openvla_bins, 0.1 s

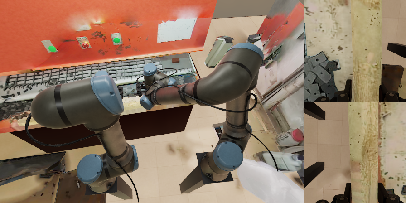R -3 0 1129, 1 56 83, -17 -82 55, 40. L -265 40 1110, 1 56 83, 16 81 -56, 39. Camera 967, -1 -56 -83

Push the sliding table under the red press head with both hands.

127 125 130 128 128 128 115 127 125 130 128 128 128 114
